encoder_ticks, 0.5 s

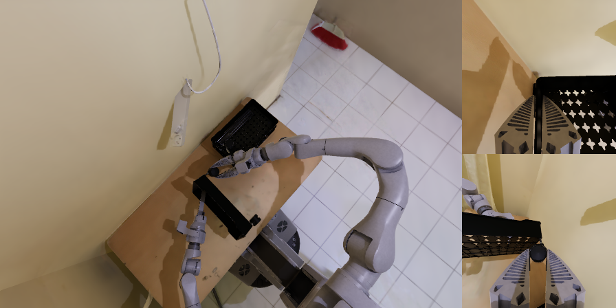R joints 48 -74 -147 -111 52 9 18, 571 -108 282, 46 72 -52, 88 -32 35, 42. L joints 60 46 38 -90 -114 24 -9, 560 14 124, 58 -77 -27, 0 -33 94, 18. Camera 400 -34 1366, 16 -16 -97, -72 -69 -1
2594,1208,376,790,2644,2154,2247,42,2729,2575,2480,1020,757,2324,1947,18

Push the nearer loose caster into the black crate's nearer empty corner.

2615,1256,350,774,2676,2150,2207,20,2728,2576,2480,1021,756,2326,1947,0
